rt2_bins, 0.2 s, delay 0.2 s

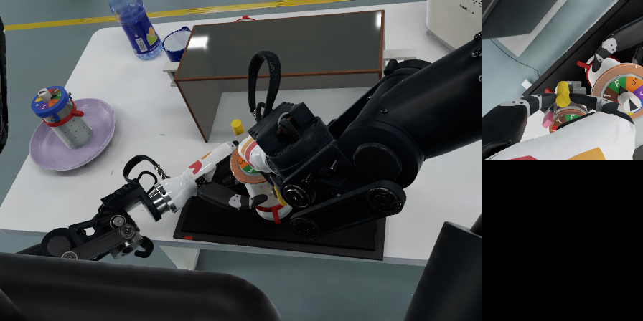R 320 -52 168, 0 0 -100, 71 70 -1, 15, tips -8 114 203, -9 152 206, -16 119 145, -37 124 145, -55 128 144. L 387 2 89, -15 -96 -22, 99 -16 3, 65, tips -17 103 185, -14 193 188, 1 134 131, 21 141 129, 39 150 128. Camera -16 -215 715, 54 32 -77, 21 -95 -25

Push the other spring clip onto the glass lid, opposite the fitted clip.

0 133 131 128 128 128 128 255 128 128 128 128 128 128 128 128 128 128 128 128 128 128 128 128 128 128 128 128 128 203 128 128 128 128 128 128 128 128 128 128 128 128 128 128 128
